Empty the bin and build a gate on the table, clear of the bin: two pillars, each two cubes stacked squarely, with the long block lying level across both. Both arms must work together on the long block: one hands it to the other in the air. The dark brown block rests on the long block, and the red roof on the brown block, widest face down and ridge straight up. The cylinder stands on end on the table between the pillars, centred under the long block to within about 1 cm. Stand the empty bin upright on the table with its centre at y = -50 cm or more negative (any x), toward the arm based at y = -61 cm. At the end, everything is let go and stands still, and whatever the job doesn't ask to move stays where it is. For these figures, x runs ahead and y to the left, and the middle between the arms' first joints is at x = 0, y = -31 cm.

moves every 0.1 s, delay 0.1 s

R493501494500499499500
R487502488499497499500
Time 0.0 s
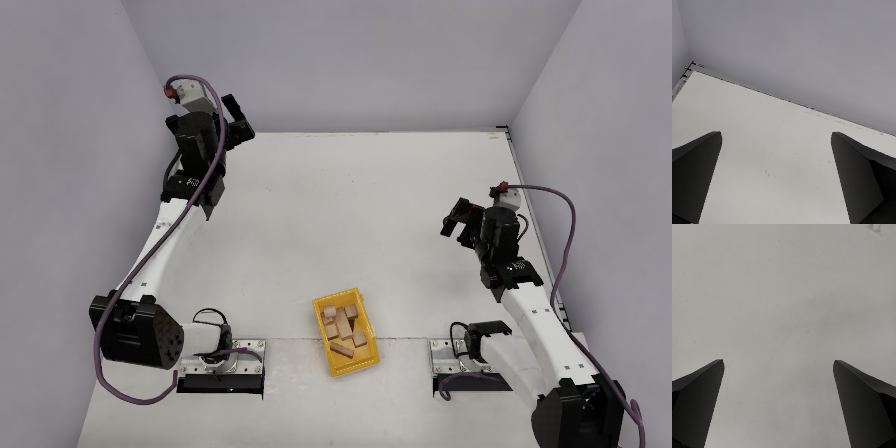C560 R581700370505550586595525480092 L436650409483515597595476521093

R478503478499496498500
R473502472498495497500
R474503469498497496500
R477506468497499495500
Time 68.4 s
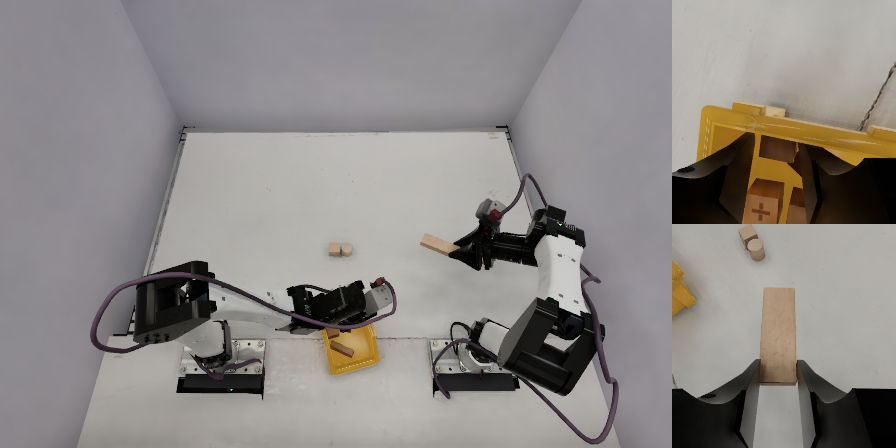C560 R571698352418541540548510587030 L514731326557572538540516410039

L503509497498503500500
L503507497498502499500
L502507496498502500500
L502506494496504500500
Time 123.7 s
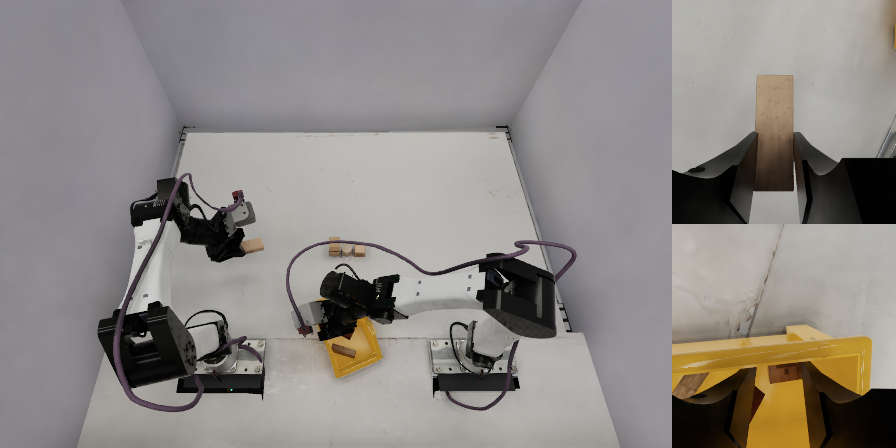C560 R495730315440579490468488594038 L445700354565571526538499408030

R498512503
R500512501498498498500
R502512500496497497500
R504512497492494496500
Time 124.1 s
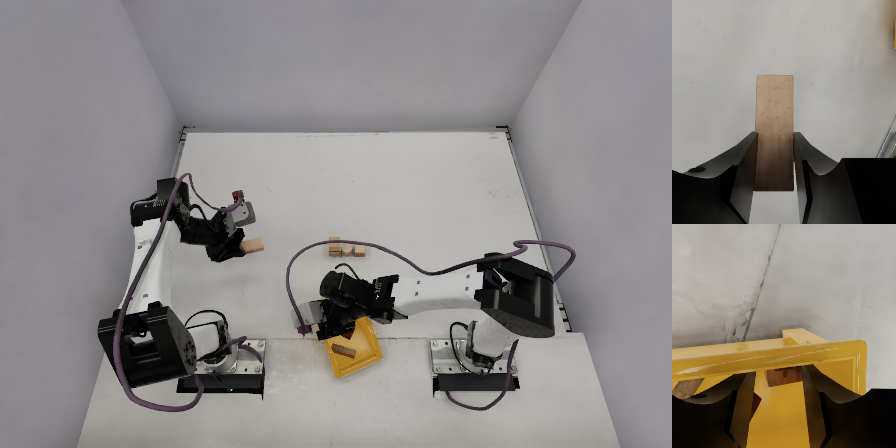C560 R494730316439579490468487594038 L445700354565571526538499408030

R505512493488491494500
R506512492488490493500
R507512490488490492500
R508512489490492493500
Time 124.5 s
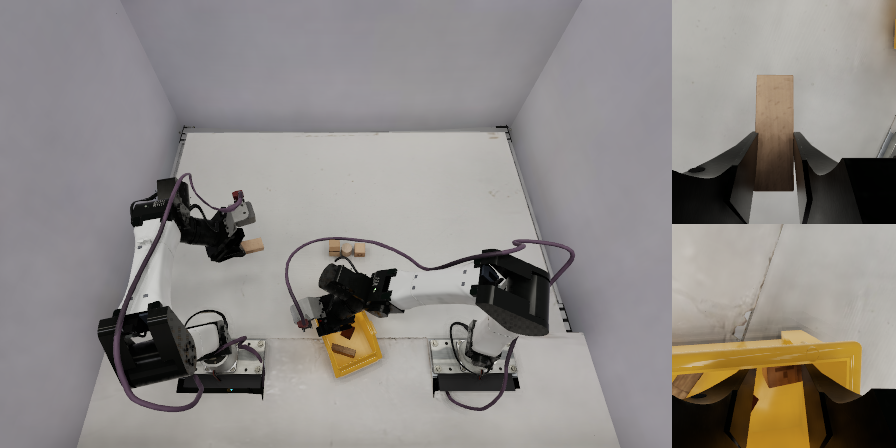C560 R494730317440578484465493593038 L445700354565571526538499408030

R508512490492493494500
R508513490493495494500
R508513491494495494500
R507513491494496494500
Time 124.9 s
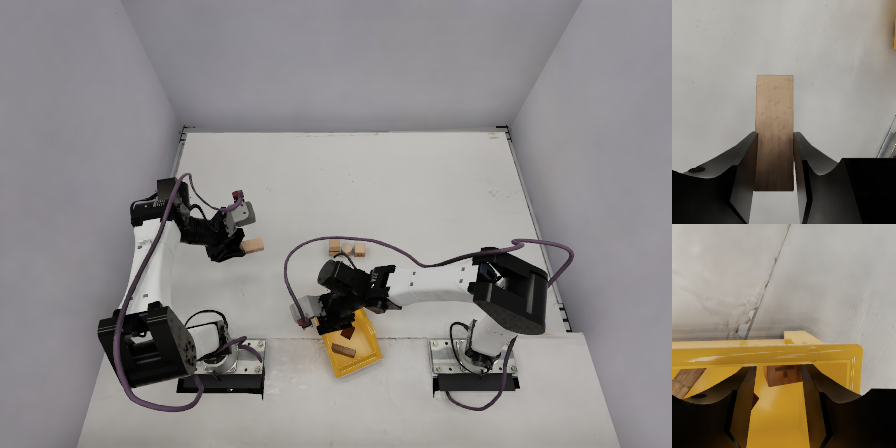C560 R494729316441578480462495593038 L445700354565571526538499408030

R507513492494496494500
R508513492495497495500
R509513493496498495500
R510512494497499495500
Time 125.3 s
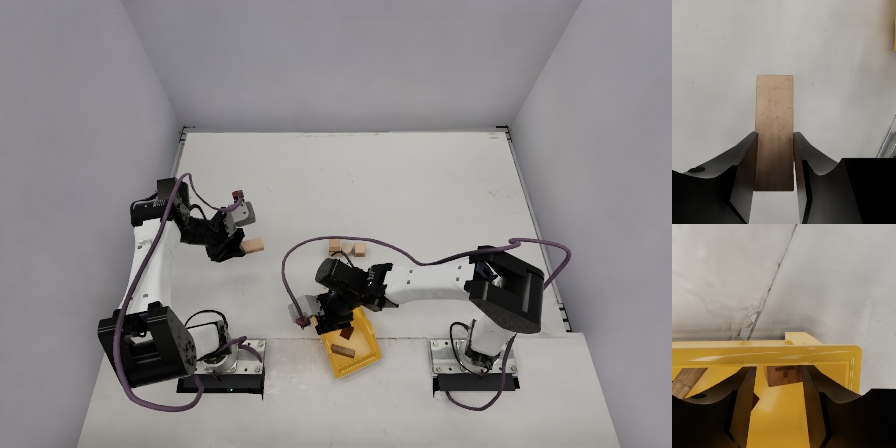C560 R493729316442578477460497592038 L445700354565571526538499408030

R511512494497499495500
R511513494497499495500
R511513493497499495500
R510512494497499494500
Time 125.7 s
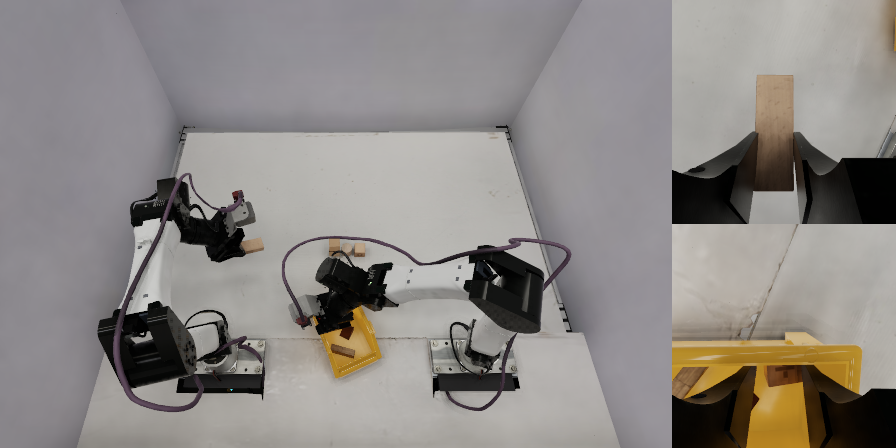C560 R493729316442578476460498591038 L445700354565571526538499408030

R511513494497499494500
R509510494498500495500
R509508495498500496500
R506503497499500497500
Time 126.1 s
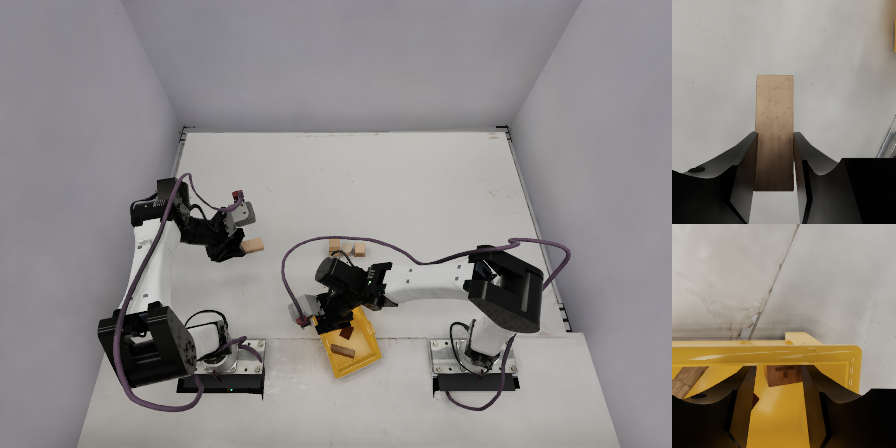C560 R493729316442578476459498591038 L445700354565571526538499408030

R503498498500500499500
R502496499
R501494500
R501494500
R500495501
R500494501504500502500
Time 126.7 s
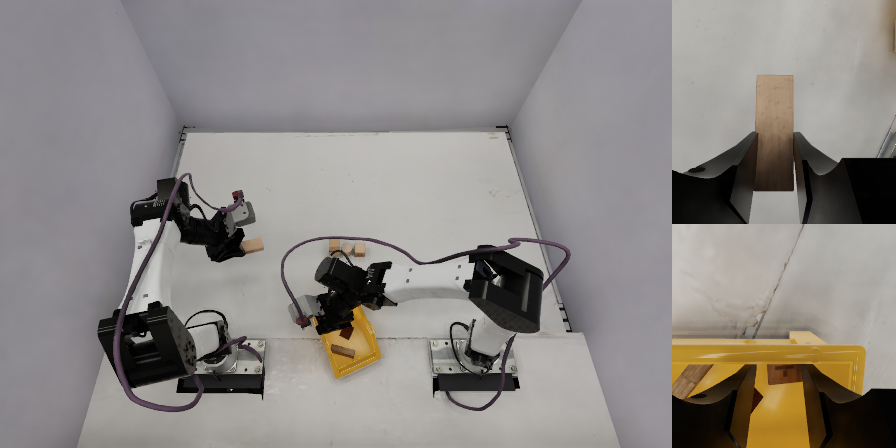C560 R494729315443578474459500591038 L445700354565571526538499408030

R500493501508500504500
R501492501514499507500
R503490501520498510500
R501490504520499510500
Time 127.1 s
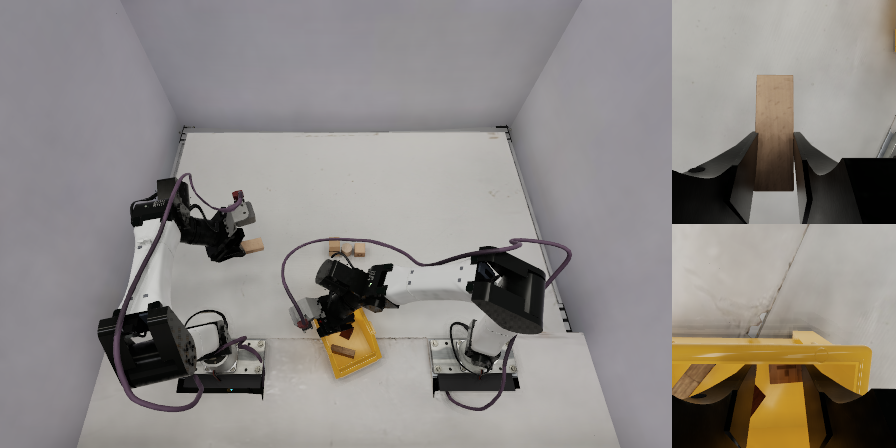C560 R495729314443578476457497590038 L445700354565571526538499408030

R496489509518500510500
R491490515514503509500
R489492518511504509500
R489495517510504508500
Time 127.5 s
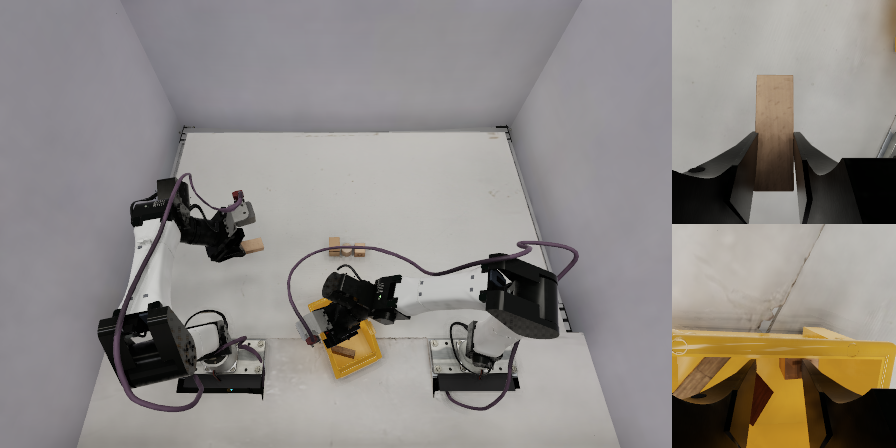C560 R497730312441579480454487588038 L445700354565571526538499408030

R490498517509503507500
R491503517508503507500
R491508517508503506500
R492509516507504505500
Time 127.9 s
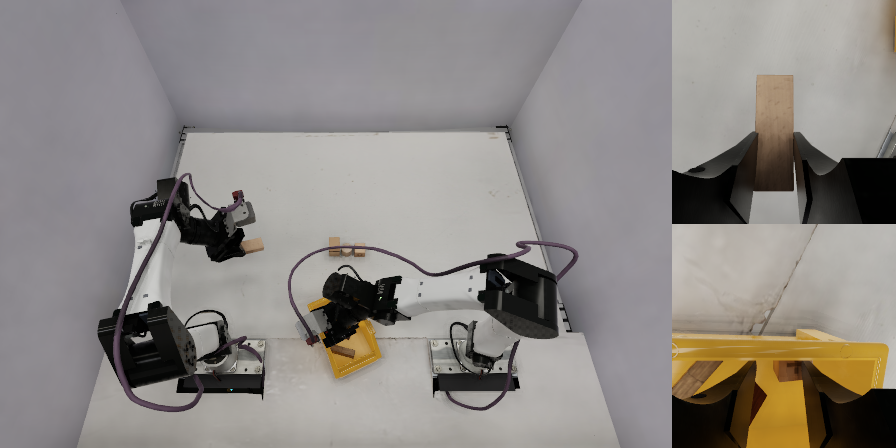C560 R495730313439577482454483587038 L445700354565571526538499408030

R495511514506504503500
R500511513505504501500
R504511512505504500500
R507511509502503497500
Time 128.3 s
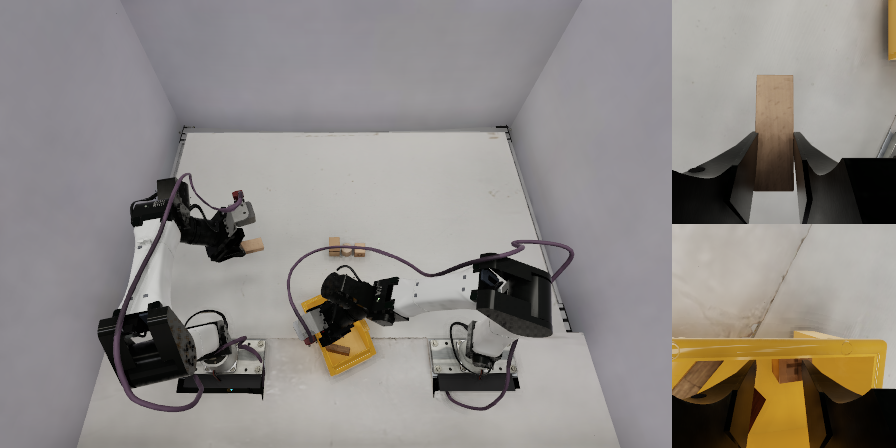C560 R492730314435574484454479587038 L445700354565571526538499408030

R509510508500502496500
R511510505496500493500
R513510502492498490500
R513510501493499490500
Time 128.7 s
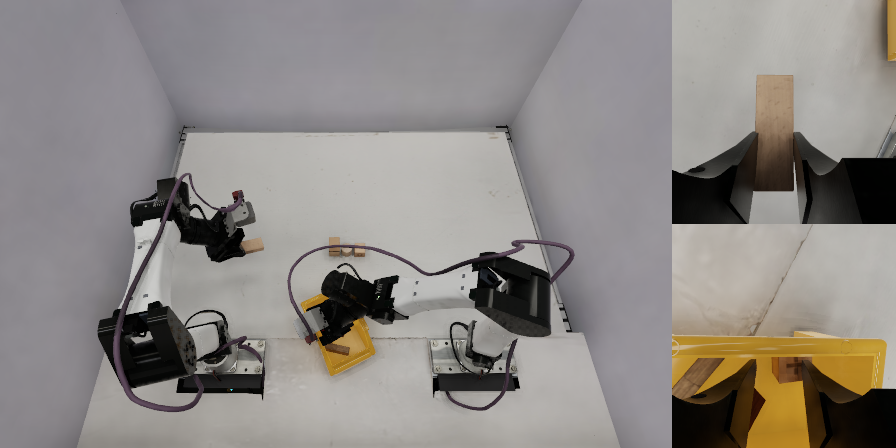C560 R491730314435573481453481586038 L445700354565571526538499408030

R515510498492497489500
R517511495491496488500
R517510495492497489500
R518511494492497489500
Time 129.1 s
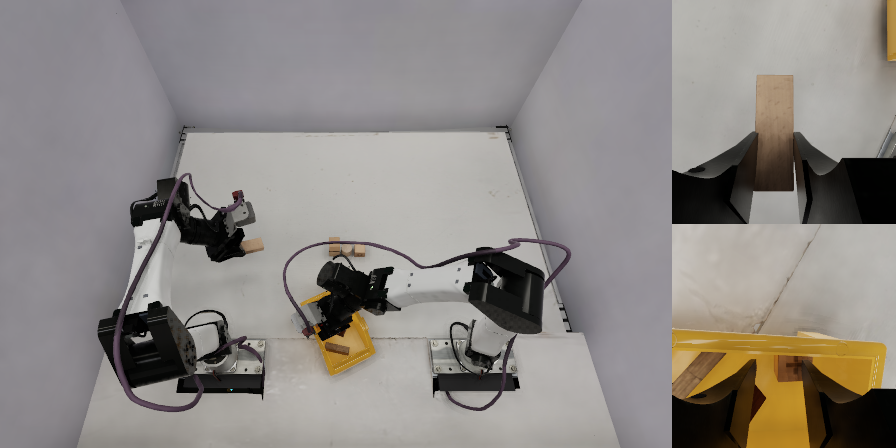C560 R491729314439575473449490586038 L445700354565571526538499408030

R518511493493497489500
R517511495494499490500
R517511495496500491500
R517512495497500492500
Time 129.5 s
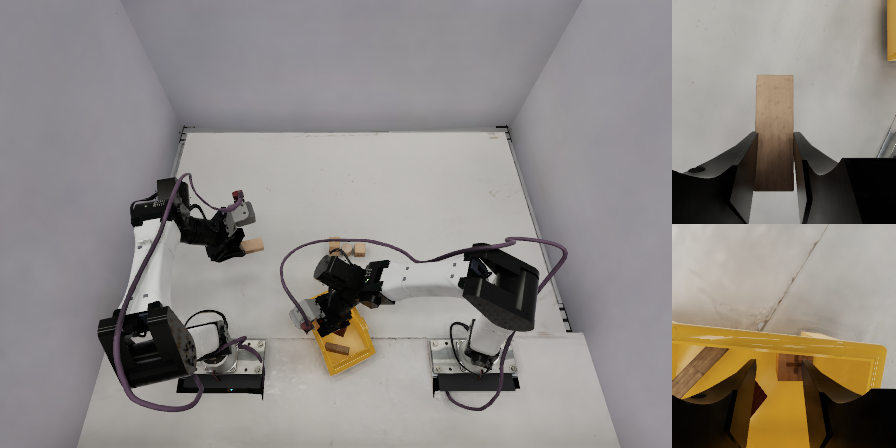C560 R492729314442575467447495584038 L445700354565571526538499408030

R516512496498500492500
R516512496498501492500
R516511496498501492500
R516511496498501492500
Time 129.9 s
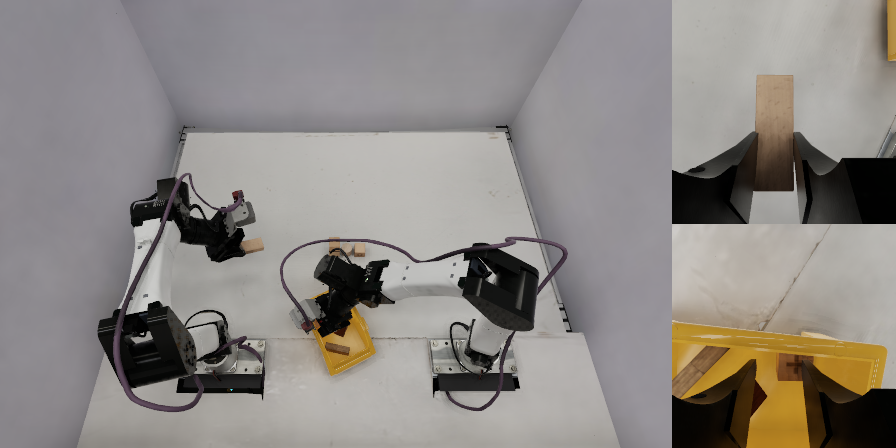C560 R492729314442575467446496584038 L445700354565571526538499408030

R516511496498501492500
R515511496498501493500
R515511496498502493500
R515511496498502493500
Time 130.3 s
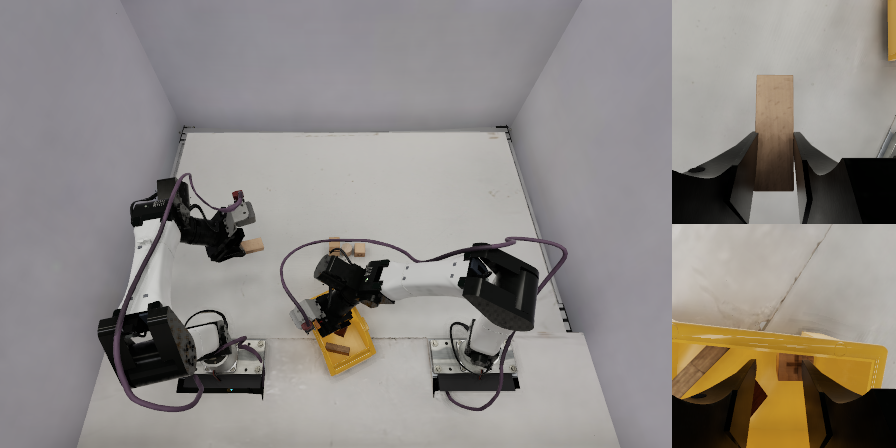C560 R492729314443575466446496584038 L445700354565571526538499408030

R515511497498502493500
R515511496498502493500
R515511496498502493500
R515511496498502493500
R515511497498502493500
R513510497498501493500
R512508497498501494500
R508504497499501496500
R504500497499500498500
R503495499
R501491500500500500500
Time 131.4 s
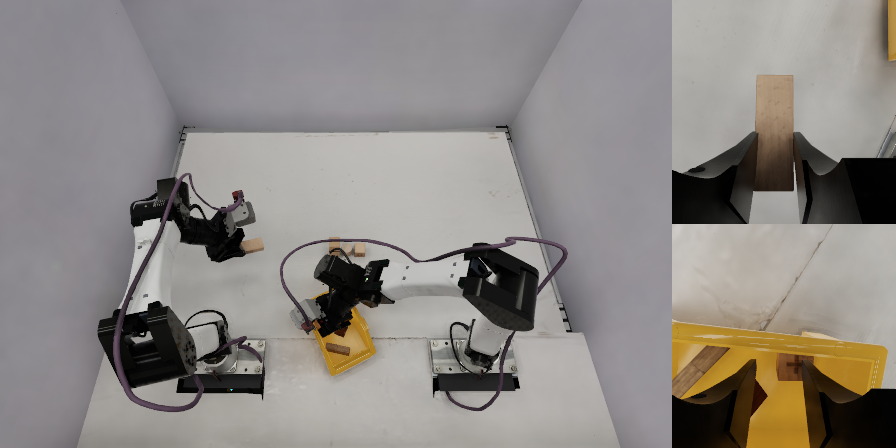C560 R492729314443575466445496584038 L445700354565571526538499408030

R501487501
R500483503
R500482504
R498481505502501503500
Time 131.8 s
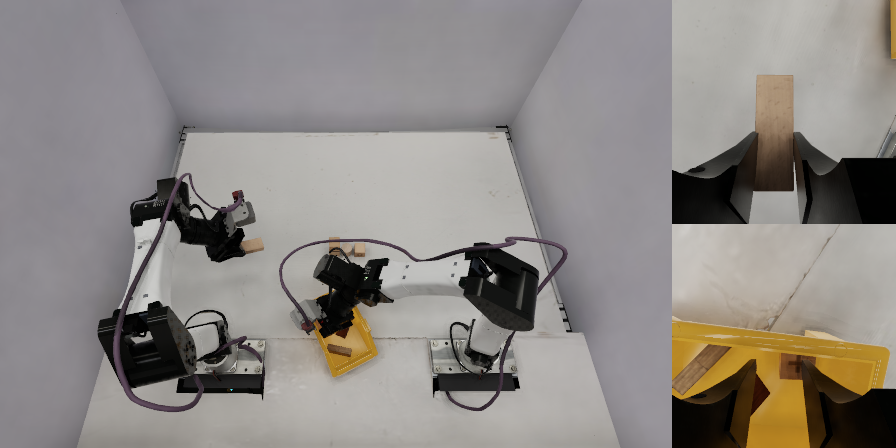C560 R494729313446576464445500583038 L445700354565571526538499408030

R495481506503501505500
R492481506503501506500
R489481507504501507500
R488481507504501507500
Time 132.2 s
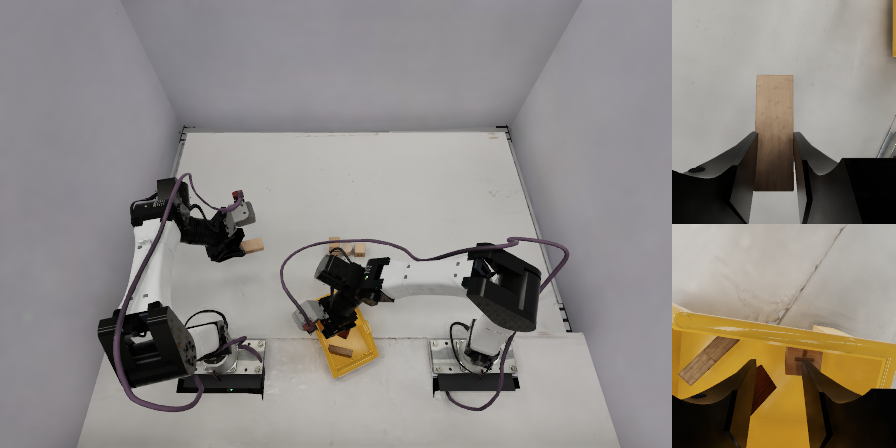C560 R496729312449577463444503583038 L445700354565571526538499408030

R487481508504501508500
R487481509504501508500
R486482509504501508500
R484483508504500509500
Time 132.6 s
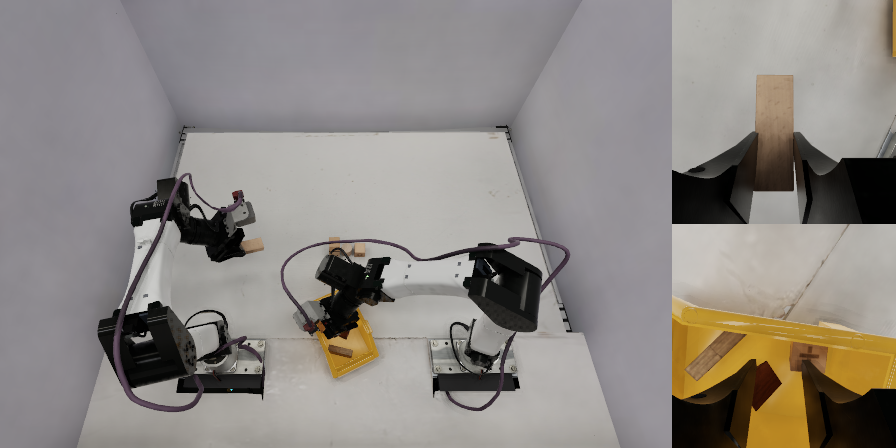C560 R497728312450578462445505583038 L445700354565571526538499408030

R483484508504500509500
R484486508504500508500
R486490507503501507500
R490494505503501505500
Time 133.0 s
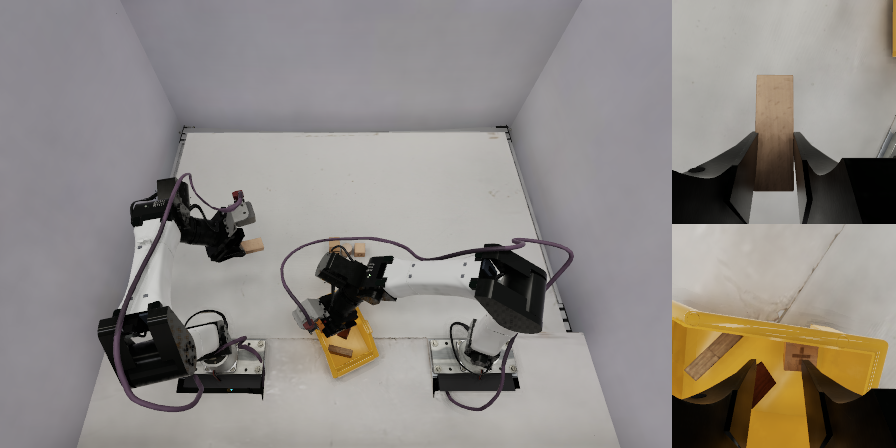C560 R495725313447577464444501583038 L445700354565571526538499408030

R495498504502501503500
R498501502
R501502501
R503503500
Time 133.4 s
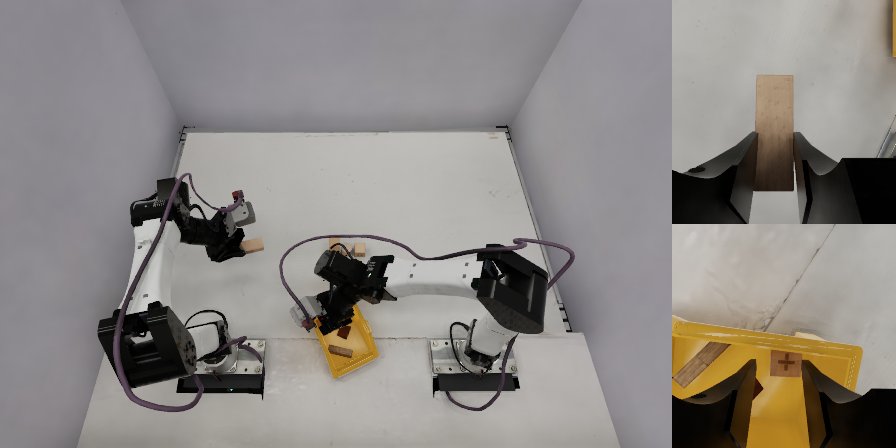C560 R493724314443575465445497583038 L445700354565571526538499408030

R503503499
R503503499
R503503498
R503503498
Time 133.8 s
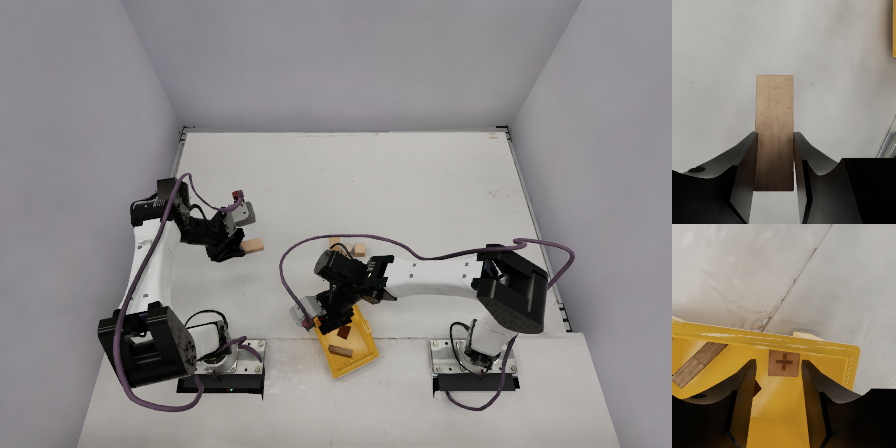C560 R493724314443575466445496583038 L445700354565571526538499408030

R503503498
R503503499
R503503499
R503503499501501499509
R502502498504502500509
R500501501510505502506
R496498504516508504500
R493498504517508506500
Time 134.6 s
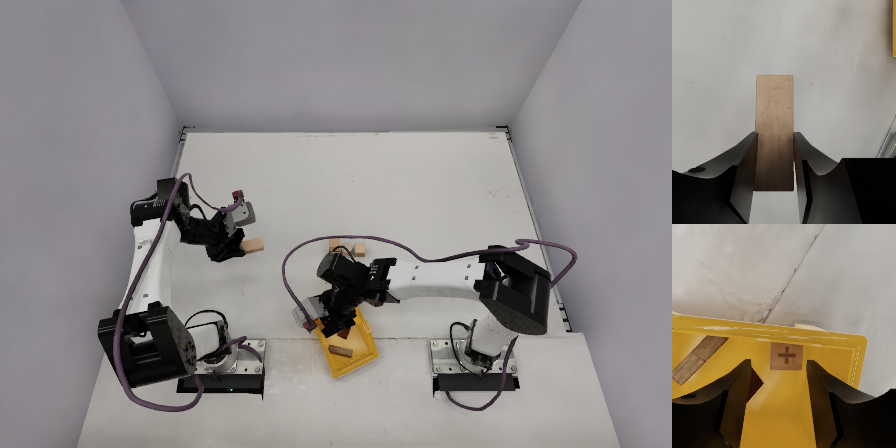C560 R495725314443577471448493585047 L445700354565571526538499408030

R491499506516508506500
R492503508511507505500
R492505508507505504500
R493505506504503503500
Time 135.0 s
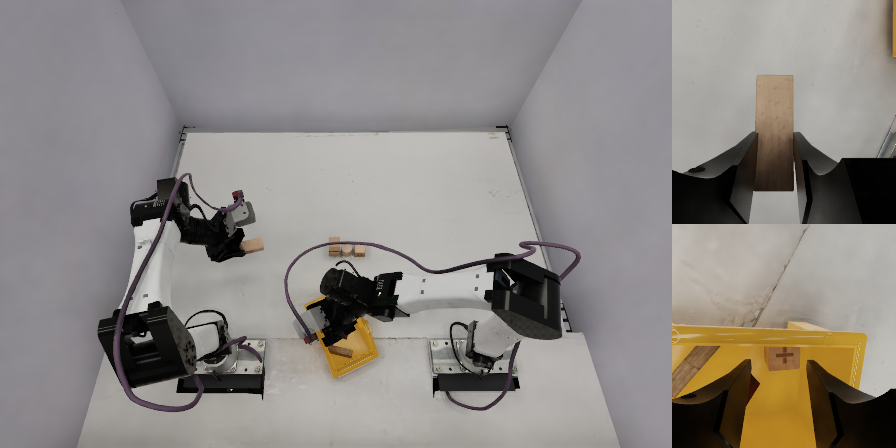C560 R494726315439578485453480586047 L445700354565571526538499408030

R493505503503501502500
R494506501
R496507500
R497508498
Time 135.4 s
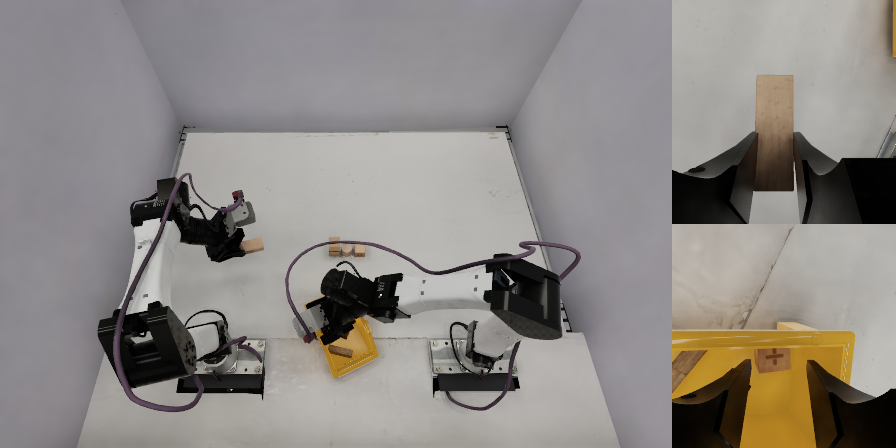C560 R493726316437577488455477586047 L445700354565571526538499408030

R498508498
R498508498
R498508497
R498508497
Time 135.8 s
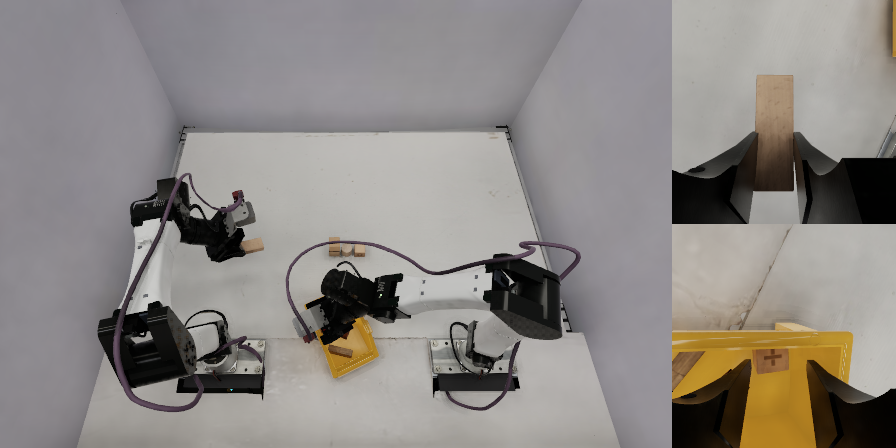C560 R493726316436576489456476586047 L445700354565571526538499408030

R499507497
R500506498
R500502500
hold
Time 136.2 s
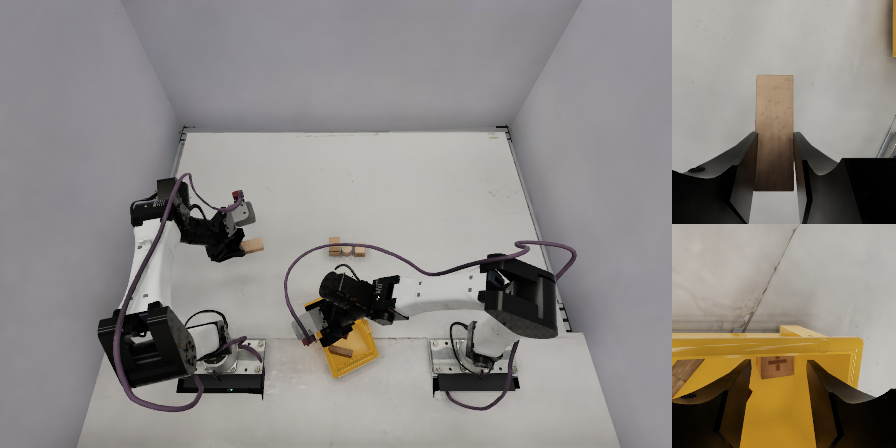C560 R493728316438577488455477586047 L445700354565571526538499408030

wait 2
R499501500
R499502500
R499506500
R500508500
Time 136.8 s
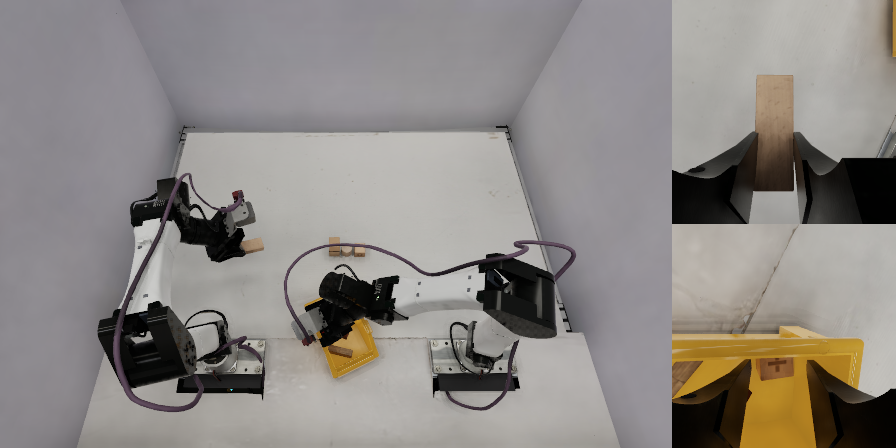C560 R492728316437577488455476586047 L445700354565571526538499408030

R500507500
R501507500
R499506500
R499505500
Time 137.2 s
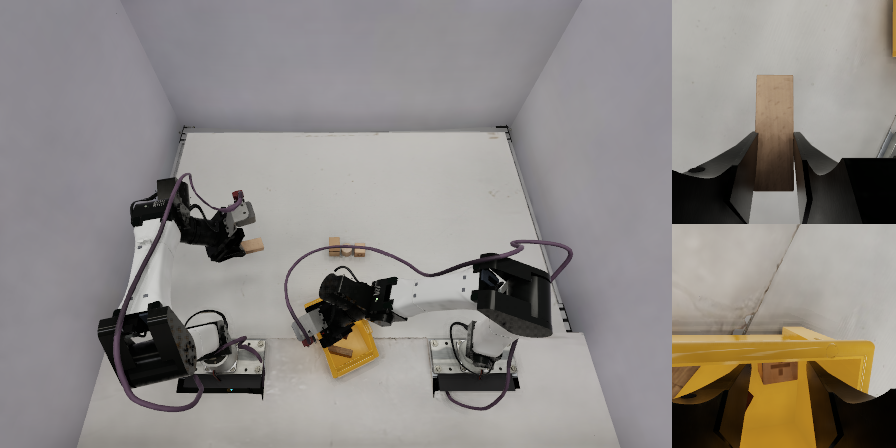C560 R493730316438577488455477586047 L445700354565571526538499408030

R499505500
R499505500
R499503500
hold
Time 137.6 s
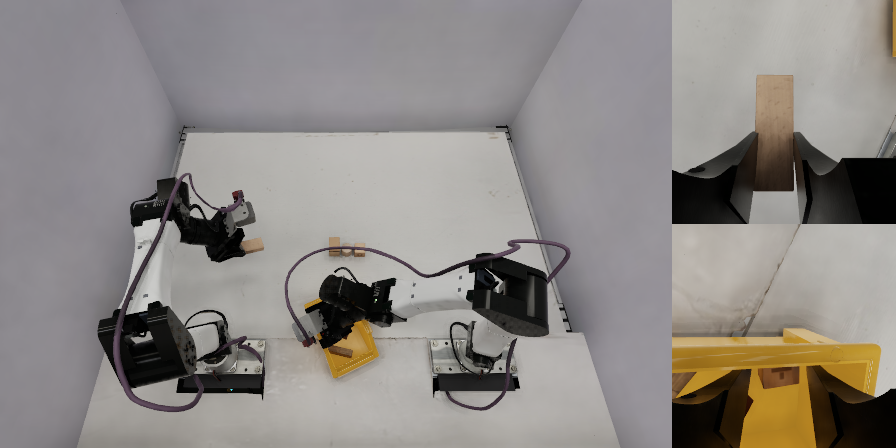C560 R492732316438577488455476586047 L445700354565571526538499408030

hold
hold
hold
hold
